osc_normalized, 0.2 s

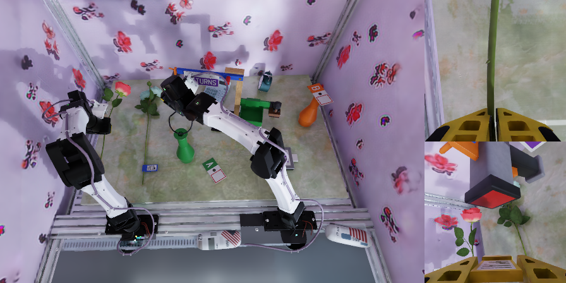R 411 136 274, 74 42 -53, -17 -64 -75, 29. L 376 444 112, 33 0 -94, -5 -100 -1, 4. Camera -188 -22 942, 51 1 -86, -2 -100 -2

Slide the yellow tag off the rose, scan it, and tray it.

[-0.005, 0.002, 0.004, 0.002, 0.003, -0.002, 0.61, 0.004, 0.052, -0.124, -0.036, 0.031, -0.020, 1.00]
